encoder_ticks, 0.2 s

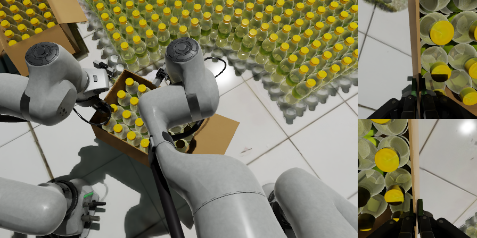R joints -39 -40 81 -137 41 119 -46, 332 -66 178, 1 -9 -100, 88 -46 5, 8. L joints -11 -30 -12 -163 -9 132 14, 308 257 177, -2 0 -100, -46 -89 1, 9. Camera 57 -47 925, 28 3 -96, 2 -100 -3
1605,1591,2970,494,2516,3398,1530,8,1919,1703,1915,196,1950,3545,2205,9

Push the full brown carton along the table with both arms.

1566,1611,3009,561,2521,3382,1556,0,1956,1683,1957,199,1986,3532,2254,0
